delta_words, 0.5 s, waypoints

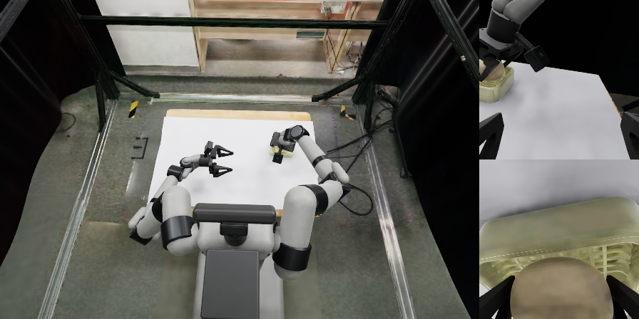R 202 1162 728, 11 95 29, -94 1 33, 66. L -49 1072 592, 100 1 -4, -4 -17 -98, 89. Camera 1206, -1 87 49, 100 1 0

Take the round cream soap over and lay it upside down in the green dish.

R up 2 away 2 tipaway 0 open 15 L right 0 tipaway 0 open 1
